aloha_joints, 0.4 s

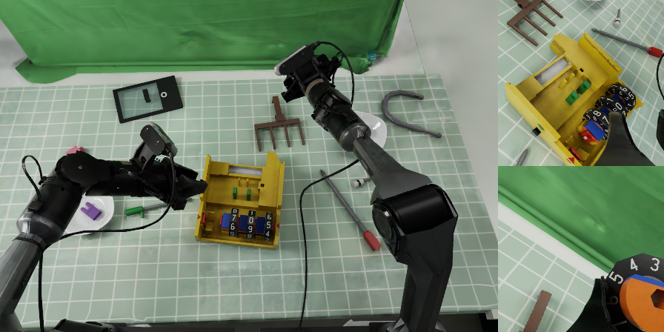R joints 17 121 -94 -50 11 25, 591 -130 180, 87 14 -48, 38 -81 45, 64. L joints -9 76 -56 -53 57 59, 276 99 226, 26 -72 -64, -76 -56 33, 30. Camera -1 -1 860, 44 0 -90, 0 -100 0
[-0.163, 1.322, -0.982, -0.918, 0.999, 1.032, 0.30, 0.304, 2.107, -1.649, -0.868, 0.185, 0.436, 0.64]

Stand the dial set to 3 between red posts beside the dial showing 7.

[-0.225, 1.424, -1.071, -1.006, 1.076, 1.139, 0.30, 0.338, 1.962, -1.479, -1.054, -0.012, 0.311, 0.23]
